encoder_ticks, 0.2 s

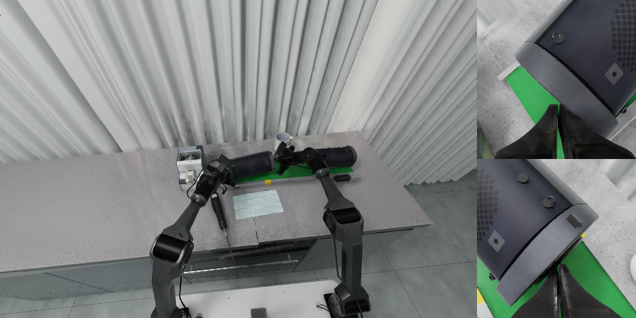R joints 1 127 -123 37 53 -68, 571 -162 118, 55 49 -68, 80 -54 25, 0. L joints -25 114 -99 -3 28 21, 530 86 107, 70 -27 -66, -57 -77 -29, 0. Camera -41 48 827, 67 -3 -74, -8 -100 -3
2061,3493,652,2464,2655,1270,0,1760,3350,923,2015,2362,2288,0

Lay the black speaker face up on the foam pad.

2086,3467,633,2479,2703,1294,0,1732,3323,889,2003,2392,2277,0
